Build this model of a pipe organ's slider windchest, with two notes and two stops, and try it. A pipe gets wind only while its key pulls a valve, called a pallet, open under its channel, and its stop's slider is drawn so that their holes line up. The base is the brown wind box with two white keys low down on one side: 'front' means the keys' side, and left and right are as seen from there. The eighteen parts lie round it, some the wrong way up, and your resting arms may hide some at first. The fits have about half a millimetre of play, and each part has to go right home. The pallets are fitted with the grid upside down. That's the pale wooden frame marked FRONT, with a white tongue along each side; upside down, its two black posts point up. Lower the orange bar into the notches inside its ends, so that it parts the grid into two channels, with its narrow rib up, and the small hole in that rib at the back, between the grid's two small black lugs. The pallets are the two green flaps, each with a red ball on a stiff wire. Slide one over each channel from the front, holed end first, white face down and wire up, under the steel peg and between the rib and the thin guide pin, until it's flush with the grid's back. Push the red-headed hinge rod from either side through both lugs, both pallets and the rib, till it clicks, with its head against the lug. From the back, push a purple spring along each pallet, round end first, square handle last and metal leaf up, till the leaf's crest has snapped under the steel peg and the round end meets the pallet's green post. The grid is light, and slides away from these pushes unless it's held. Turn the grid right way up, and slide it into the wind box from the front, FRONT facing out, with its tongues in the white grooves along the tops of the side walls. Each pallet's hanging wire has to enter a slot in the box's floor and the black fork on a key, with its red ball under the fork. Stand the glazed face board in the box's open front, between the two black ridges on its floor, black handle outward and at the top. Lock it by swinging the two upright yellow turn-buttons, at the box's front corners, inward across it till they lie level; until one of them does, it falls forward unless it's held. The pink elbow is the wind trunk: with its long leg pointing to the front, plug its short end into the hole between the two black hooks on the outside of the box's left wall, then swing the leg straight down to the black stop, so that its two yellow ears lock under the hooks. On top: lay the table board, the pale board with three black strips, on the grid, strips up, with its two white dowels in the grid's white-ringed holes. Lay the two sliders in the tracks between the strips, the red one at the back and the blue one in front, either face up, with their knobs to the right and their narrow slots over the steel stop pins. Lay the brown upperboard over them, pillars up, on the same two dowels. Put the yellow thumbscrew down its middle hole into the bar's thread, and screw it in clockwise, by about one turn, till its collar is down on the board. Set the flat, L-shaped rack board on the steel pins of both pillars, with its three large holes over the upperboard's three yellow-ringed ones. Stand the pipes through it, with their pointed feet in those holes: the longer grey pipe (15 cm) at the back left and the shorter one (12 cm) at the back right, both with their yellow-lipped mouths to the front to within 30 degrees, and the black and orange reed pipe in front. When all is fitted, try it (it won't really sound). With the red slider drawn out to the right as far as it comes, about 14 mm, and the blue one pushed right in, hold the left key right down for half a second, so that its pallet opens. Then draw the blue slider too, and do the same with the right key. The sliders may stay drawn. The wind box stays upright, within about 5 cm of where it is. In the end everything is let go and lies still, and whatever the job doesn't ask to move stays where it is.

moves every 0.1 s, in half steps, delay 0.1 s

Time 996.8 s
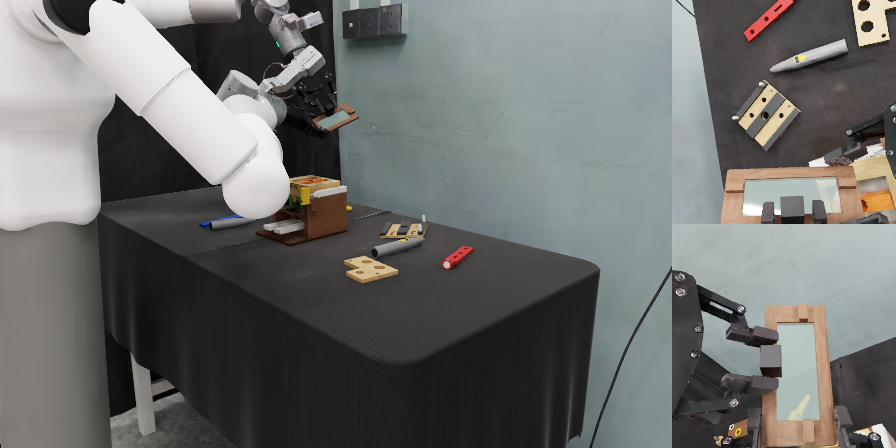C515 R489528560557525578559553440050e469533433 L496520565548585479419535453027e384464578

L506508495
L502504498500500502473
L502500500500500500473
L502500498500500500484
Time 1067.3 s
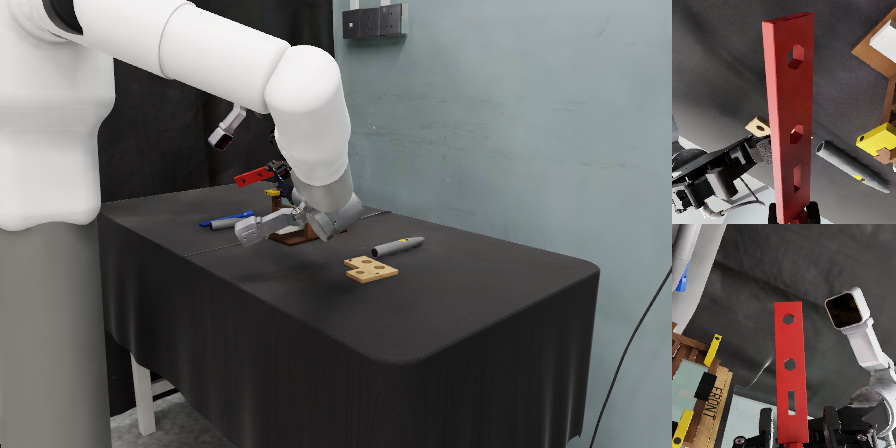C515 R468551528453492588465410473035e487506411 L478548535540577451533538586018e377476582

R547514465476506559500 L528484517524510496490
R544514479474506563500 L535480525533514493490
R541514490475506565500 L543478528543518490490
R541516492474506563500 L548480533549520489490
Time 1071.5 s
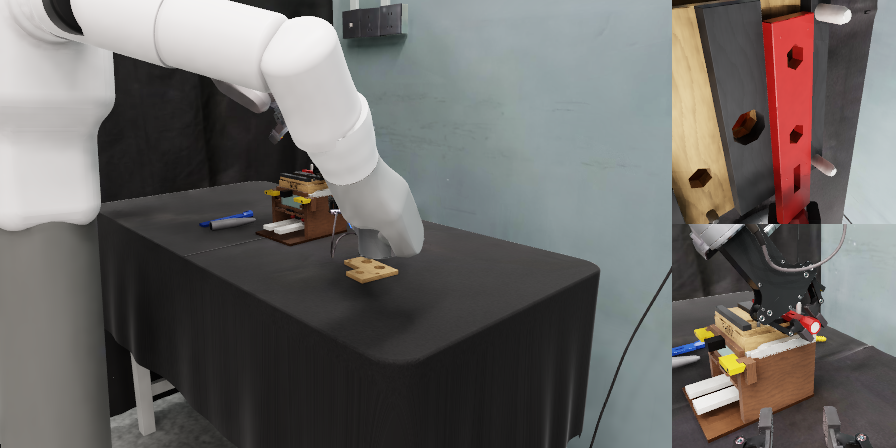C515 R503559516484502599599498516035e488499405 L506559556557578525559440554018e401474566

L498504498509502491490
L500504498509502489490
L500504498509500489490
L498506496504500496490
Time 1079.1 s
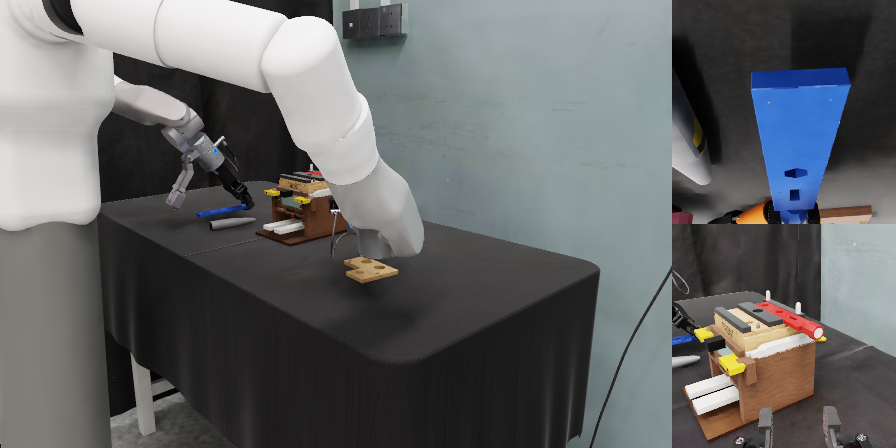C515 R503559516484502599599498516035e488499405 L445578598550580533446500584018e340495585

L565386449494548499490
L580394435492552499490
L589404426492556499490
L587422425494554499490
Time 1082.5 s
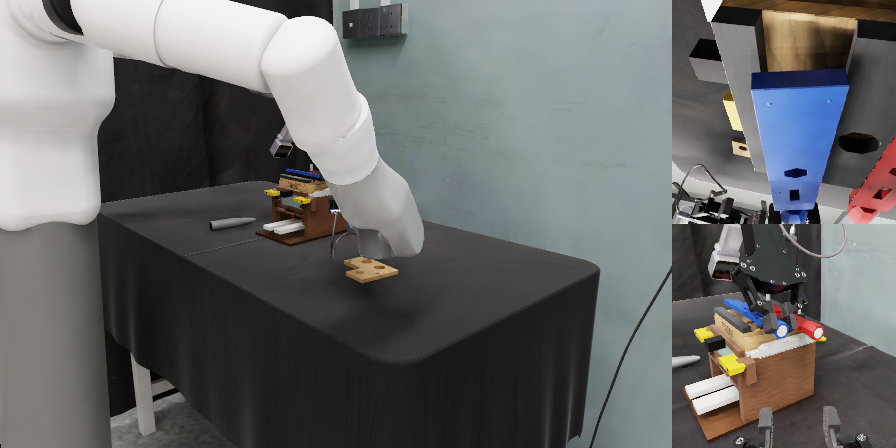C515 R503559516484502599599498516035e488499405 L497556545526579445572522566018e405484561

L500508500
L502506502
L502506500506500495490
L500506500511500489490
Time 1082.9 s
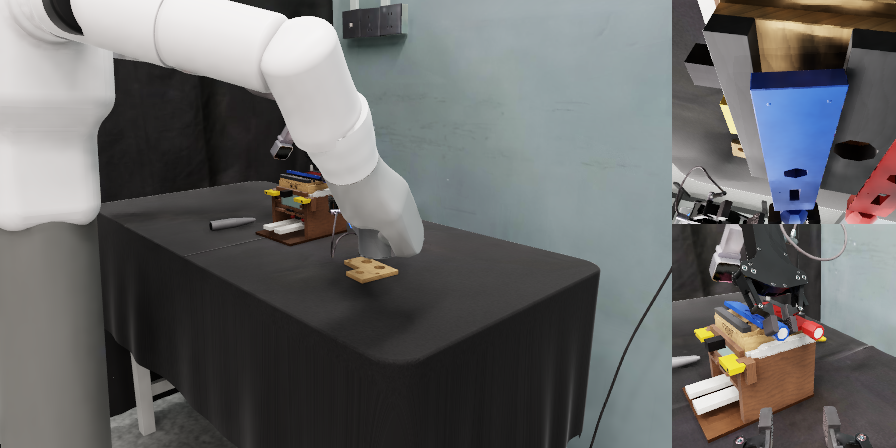C515 R503559516484502599599498516035e488499405 L497557545527579445572522566018e405485561

L496502502513500487490
L496500502513500487490
L496502502511500487490
L496504502511500489490
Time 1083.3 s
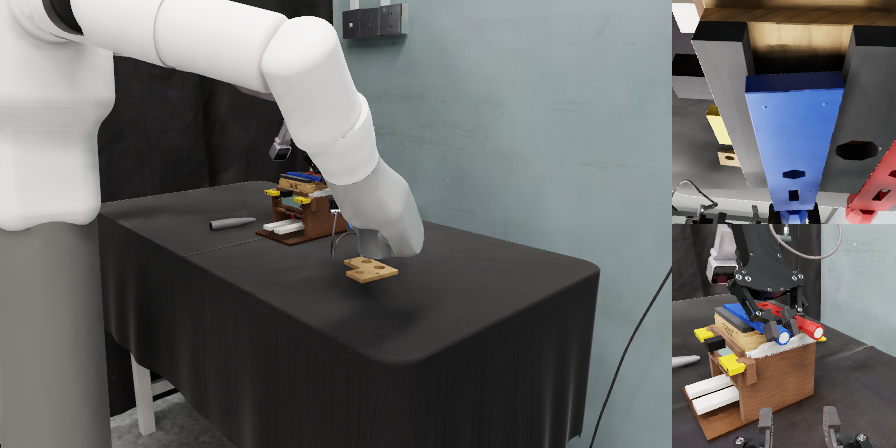C515 R503559516484502599599498516035e488499405 L497557545536581453573507568018e398482569

L496504502511500491490
L496504502511500491490
L496504502505500493490
L496506502
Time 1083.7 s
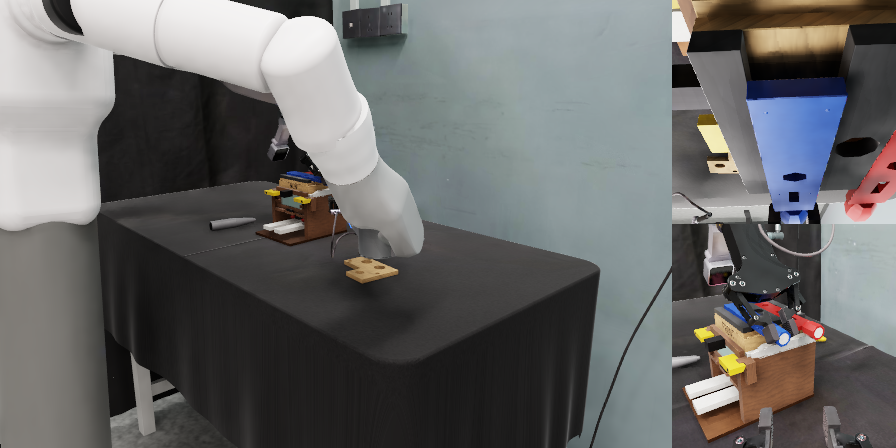C515 R503559516484502599599498516035e488499405 L497557545541581458573499568018e394481572

L498506502
L498506500
L498504500
L498504500
L498504500
L498504500
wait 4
L500498500494500505490
L500496502489500509490
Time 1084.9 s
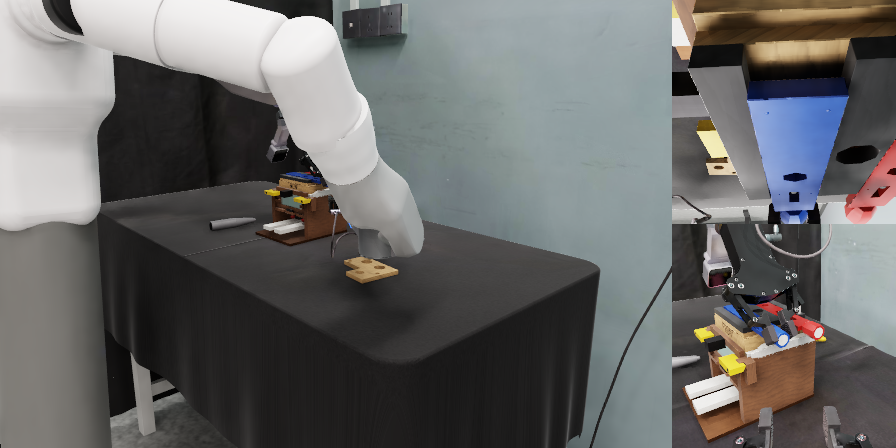C515 R503559516484502599599498516035e488499405 L497558545541581457573499568018e394482572

L502494504487500509490
L502496504487500509490
L504498502498500500490
L506498499507500491490
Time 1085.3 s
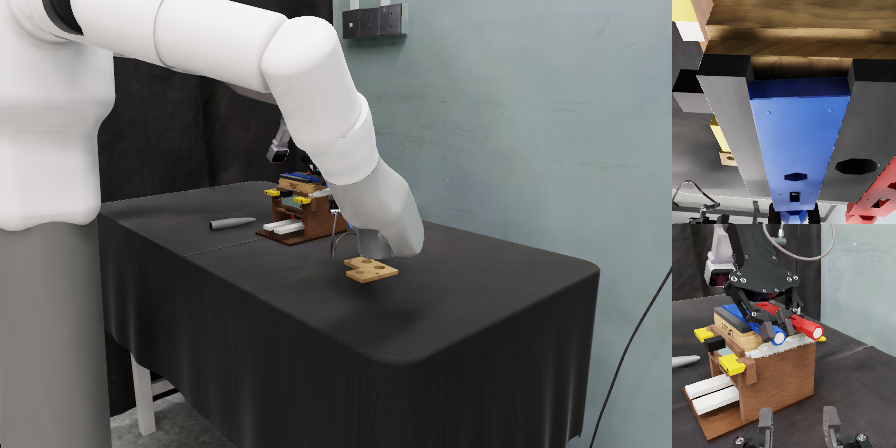C515 R503559516484502599599498516035e488499405 L496558546536580451573509568018e396483571

L502498498509500489490
L500498500509500489490
L500498500505500493490
L500500498
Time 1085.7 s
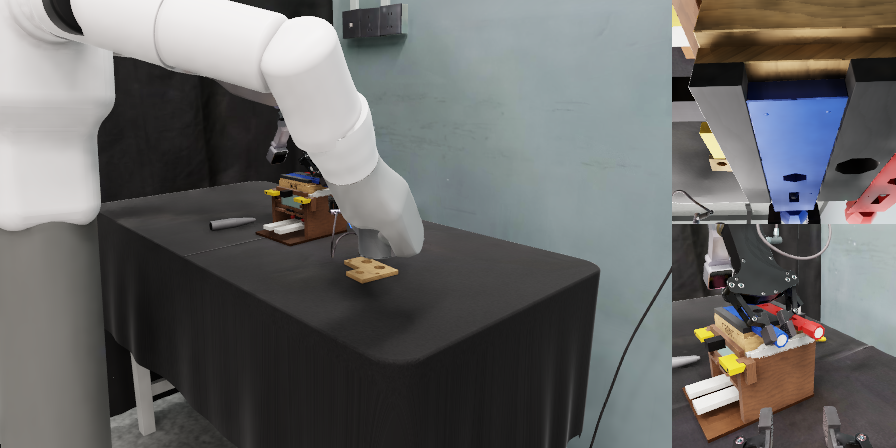C515 R503559516484502599599498516035e488499405 L496558546541580456573500568018e393482573

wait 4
L498498502
L494498505
L493498509
L493498511
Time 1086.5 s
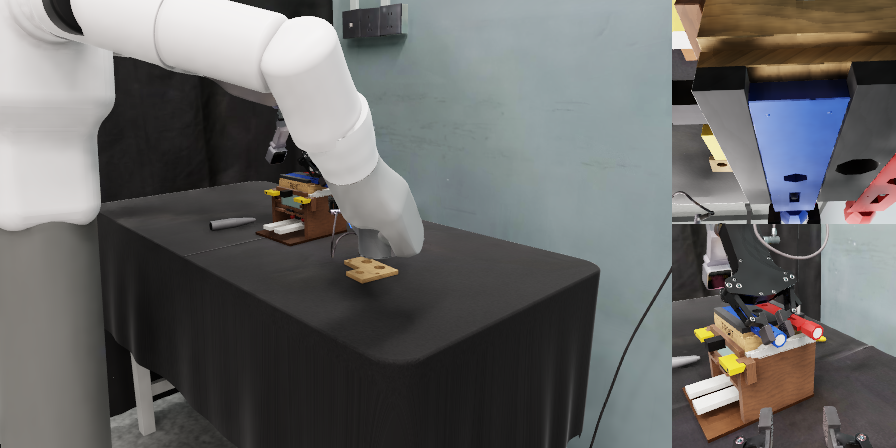C515 R503559516484502599599498516035e488499405 L496558546541580456573500568018e392482573

L497498506
L500498504
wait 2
L500498502500500500514
L500500500500500500510
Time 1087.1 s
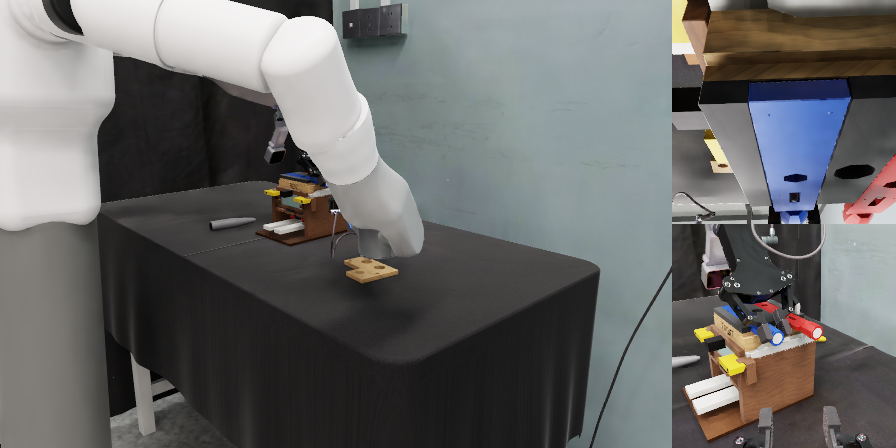C515 R503559516484502599599498516035e488499405 L495558547541580456573500568018e392481574

L496484504500500500508
L491466511
L484440522500498498500
L479426526500494498500
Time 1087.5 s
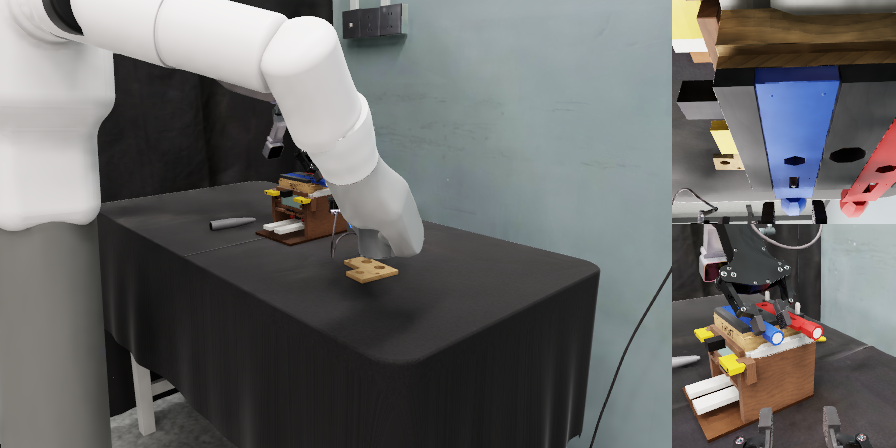C515 R503559516484502599599498516035e488499405 L493554549540580456573501568026e389479576

L474428555500474498500
L470438578500458498500
L461464607500446500500
L462482621500440500500
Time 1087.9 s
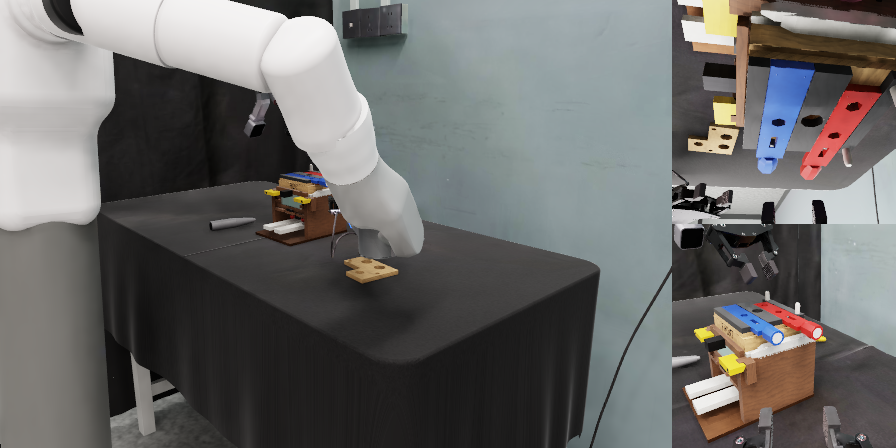C515 R503559516484502599599498516035e488499405 L487542565551580470551500586026e376474583

L459502627498440500500
L458512623498442498500
L455524625500442500500
L454528621498444500500
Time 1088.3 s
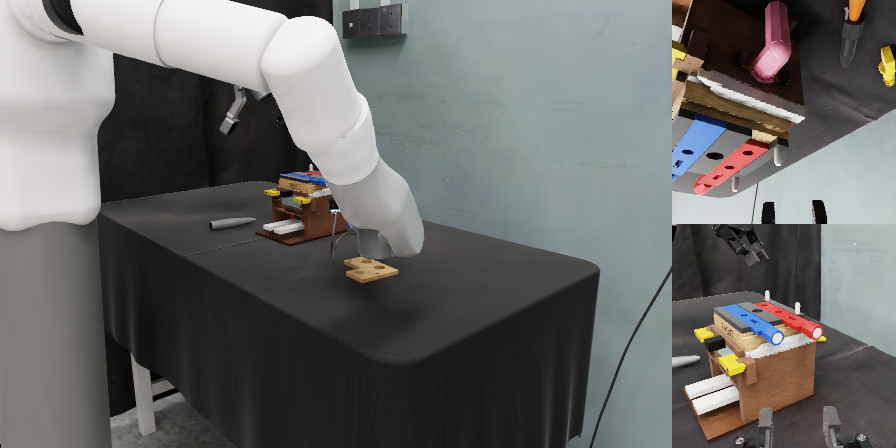C515 R503559516484502599599498516035e488499405 L479544592559580495509499600026e363478587

L456536619498446500500
L456542621498446500500
L456552619498444500500
L456560617500444502500
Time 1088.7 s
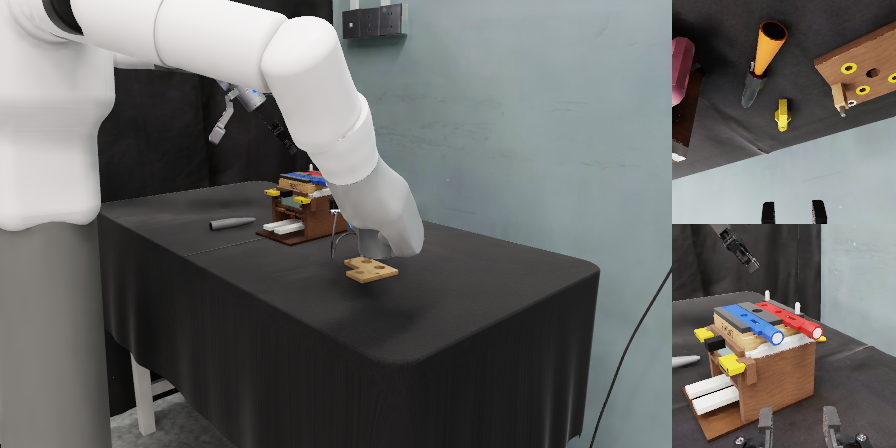C515 R503559516484502599599498516035e488499405 L470551618557580518469500595026e358484587

L460570603500450502500
L471574591498454500500
L483574568498462500500
L491568551500468500500
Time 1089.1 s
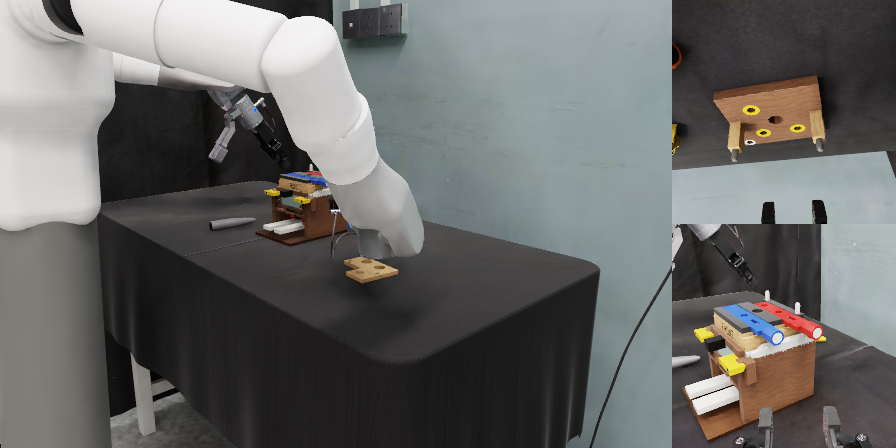C515 R503559516484502599599498516035e488499405 L464564636548581535442499581026e360490586

L503556528498478500500
L508544517498486500500
L507522507500494500500
L504508500
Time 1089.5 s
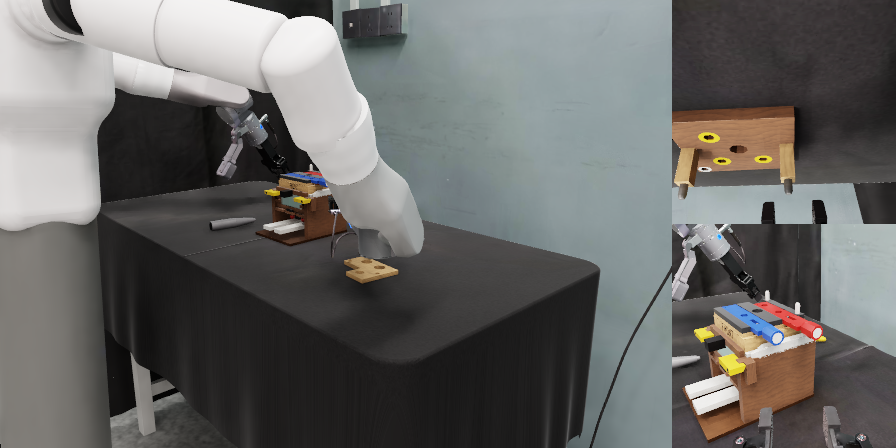C515 R503559516484502599599498516035e488499405 L463574643542581541431499572026e367495584

hold
hold
hold
L506514501
L511528505
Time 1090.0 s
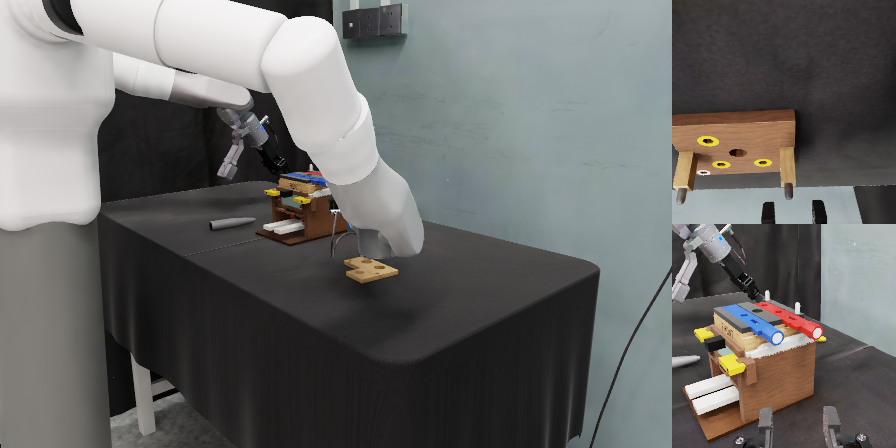C515 R503559516484502599599498516035e488499405 L464574643543581541431500572026e369496583

L513538507
L513534507
L509528505
L507522505
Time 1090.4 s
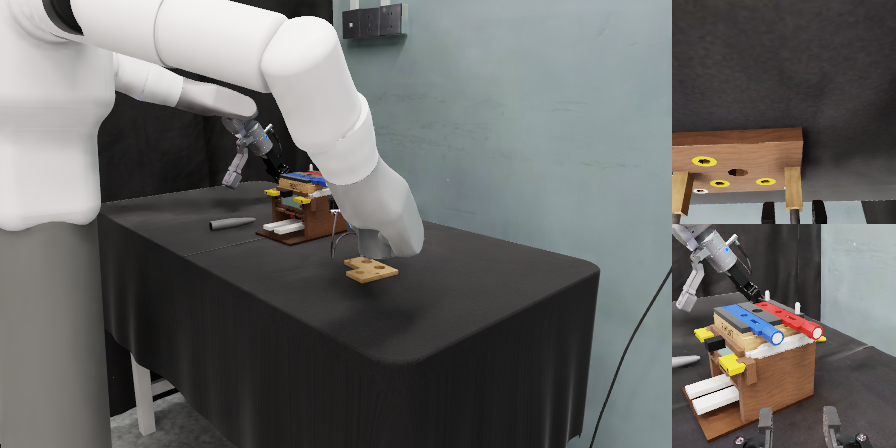C515 R503559516484502599599498516035e488499405 L467581645543581541431500572026e374498580

L505518506
L505516506
L502512504
L504512502
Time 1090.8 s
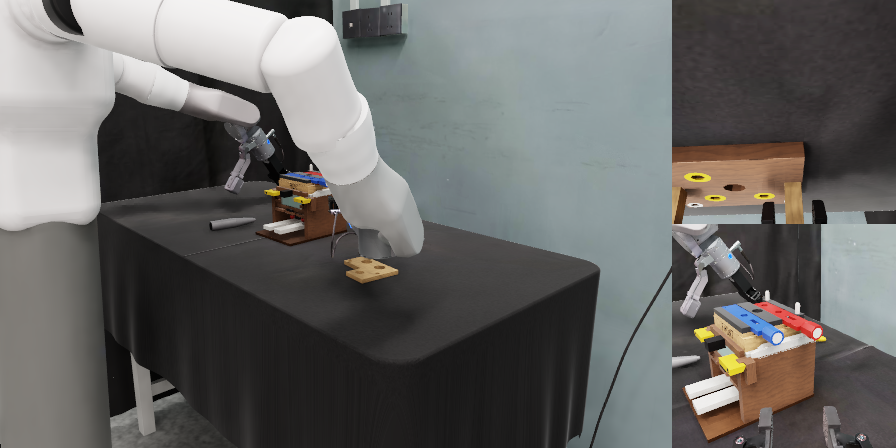C515 R503559516484502599599498516035e488499405 L467584646542581541431499572026e378500578

L504512504
L504514504
L502510502
L502504500500500500474
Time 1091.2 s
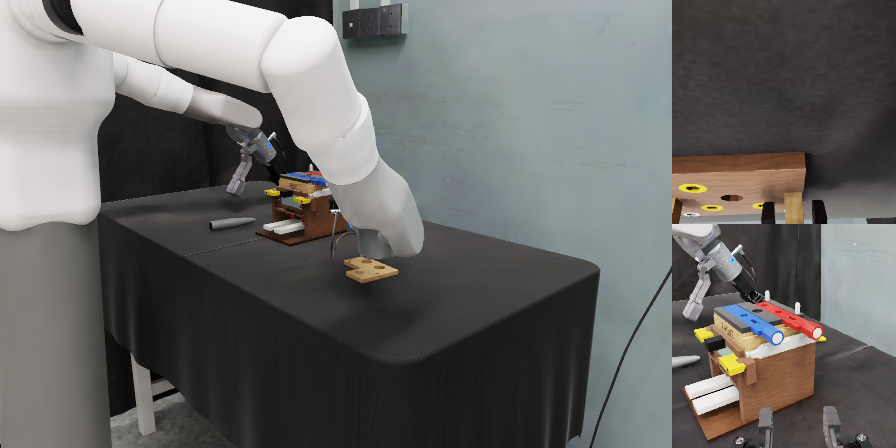C515 R503559516484502599599498516035e488499405 L468586646542581541431499572026e381501576

L500502500500500498474
L500500500500500500484
L498502500500500500489
L498502500500500500489
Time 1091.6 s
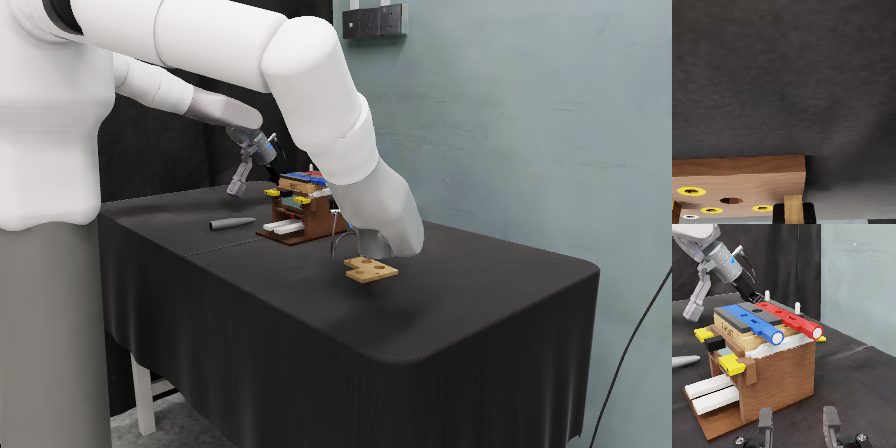C515 R503559516484502599599498516035e488499405 L468586646543580541431500572012e381501576

L500500500500500500489
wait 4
L500478498
L502456498
L507414487
L511388471
L518376444
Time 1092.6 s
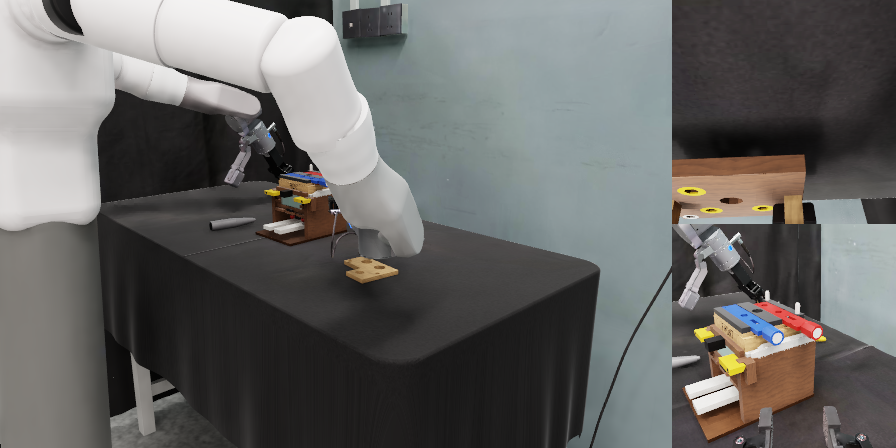C515 R503559516484502599599498516035e488499405 L468573643541581541430499572012e374496581

L520380424
L524394401
L523404395
L525420387
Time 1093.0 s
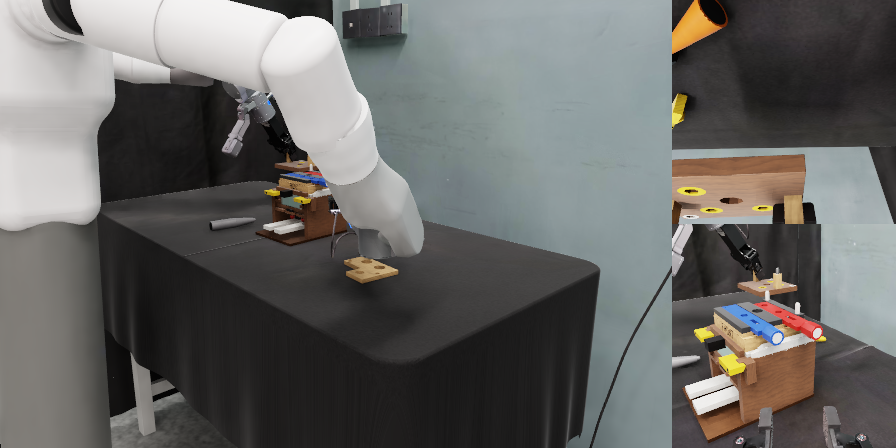C515 R503559516484502599599498516035e488499405 L471553625541581541430499572012e366490585

L524428385500504496490
L526442379
L527448375
L526464367
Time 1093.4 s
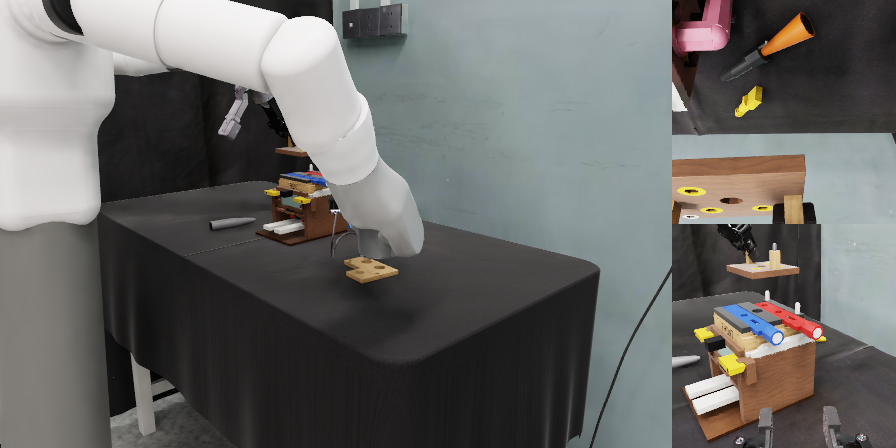C515 R503559516484502599599498516035e488499405 L473543605542581541430499572012e367489585

L526474365500506498490
L523504389500506498490e541482490
L517526414e535478490
L508532457
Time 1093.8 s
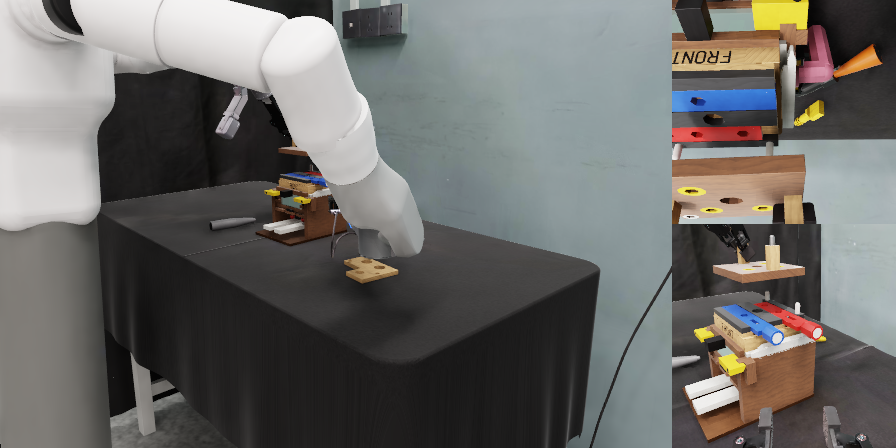C515 R503559516484502599599498516035e488499405 L478542580543581540431501573012e375488583

L506532477
L502520496
L500508498e504486502
Le502484502
